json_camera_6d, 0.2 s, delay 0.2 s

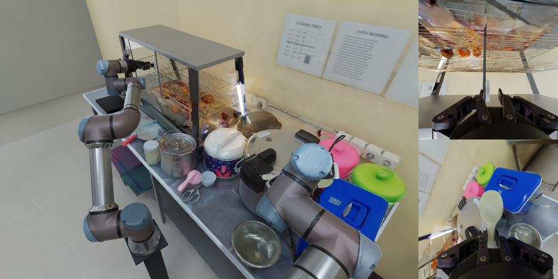R 285 127 745, 23 27 93, -5 96 -27, 24. L -378 -481 1426, 69 -29 66, -71 -44 55, 40. Camera 1062, 0 -78 -63
{"right": {"position": [0.285, 0.127, 0.745], "rotation": [0.971, -0.019, -0.236, -0.046, 0.963, -0.267], "gripper": 0.024}, "left": {"position": [-0.378, -0.481, 1.426], "rotation": [-0.133, 0.851, 0.507, -0.712, -0.438, 0.548], "gripper": 0.040}}

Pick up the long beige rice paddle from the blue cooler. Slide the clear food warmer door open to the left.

{"right": {"position": [0.285, 0.126, 0.744], "rotation": [0.971, -0.020, -0.238, -0.045, 0.963, -0.264], "gripper": 0.000}, "left": {"position": [-0.385, -0.486, 1.414], "rotation": [-0.133, 0.850, 0.510, -0.713, -0.440, 0.546], "gripper": 0.040}}
